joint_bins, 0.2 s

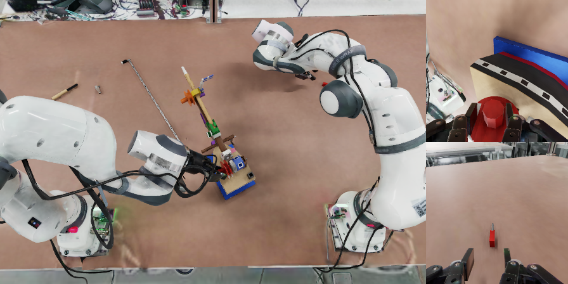R joints 22 65 5 -58 -42 75 145, 597 -446 57, -31 -81 -51, -94 35 1, 40. L joints -36 8 -40 -140 -131 164 -74, 125 -7 143, -12 -72 -68, 74 39 -54, 38. Camera -85 18 1042, 34 0 -94, -1 -100 -1

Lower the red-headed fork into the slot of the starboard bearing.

128 128 128 128 128 128 128 119 128 127 127 128 128 131 128 1
